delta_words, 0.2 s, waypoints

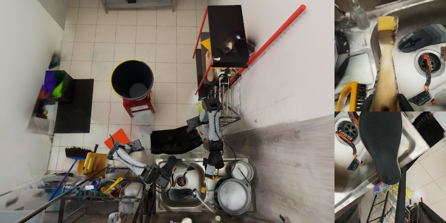R -51 1143 -137, 16 99 -4, -75 15 64, 49. L 274 1203 -150, -12 66 -74, -97 8 24, 20. Camera 1382, 0 98 22, 100 0 0

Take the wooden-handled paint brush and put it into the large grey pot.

R right 4 up 4 near 3 ccw 1 tipright 3 open 1 L right 111 near 71 tipaway 6 ccw 19 tipleft 4 close 6
